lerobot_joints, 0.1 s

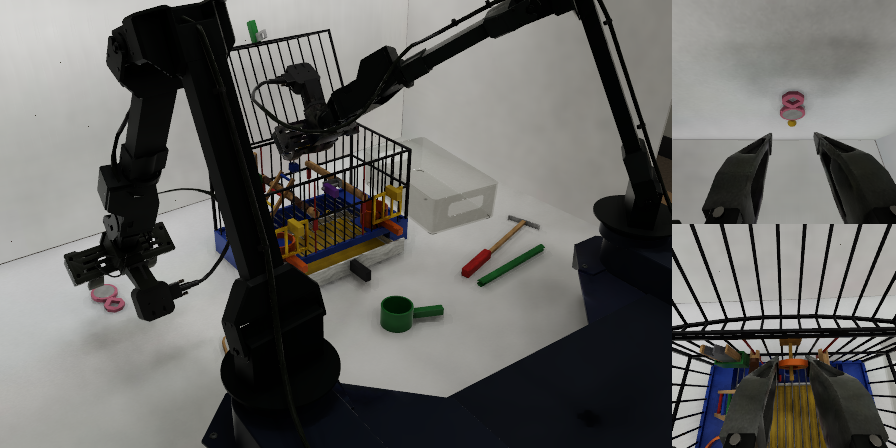R joints 38 27 7 114 -32 -91, 495 -16 163, 76 1 -65, 2 -100 1, 28. L joints 8 21 39 9 -11 173, 443 344 69, 64 5 -77, -8 100 0, 46. Camera -485 553 668, 72 -48 -50, -56 -83 0
{"right_j1.pos": 38.2, "right_j2.pos": 27.4, "right_j3.pos": 7.0, "right_j4.pos": 113.9, "right_j5.pos": -31.6, "right_j6.pos": -91.0, "right_grip.pos": 40, "left_j1.pos": 8.1, "left_j2.pos": 21.3, "left_j3.pos": 39.5, "left_j4.pos": 9.4, "left_j5.pos": -10.8, "left_j6.pos": 172.8, "left_grip.pos": 67}

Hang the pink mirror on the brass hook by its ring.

{"right_j1.pos": 38.8, "right_j2.pos": 26.5, "right_j3.pos": 7.6, "right_j4.pos": 114.5, "right_j5.pos": -31.8, "right_j6.pos": -91.7, "right_grip.pos": 0, "left_j1.pos": 8.1, "left_j2.pos": 21.3, "left_j3.pos": 39.5, "left_j4.pos": 9.4, "left_j5.pos": -10.8, "left_j6.pos": 172.8, "left_grip.pos": 66}
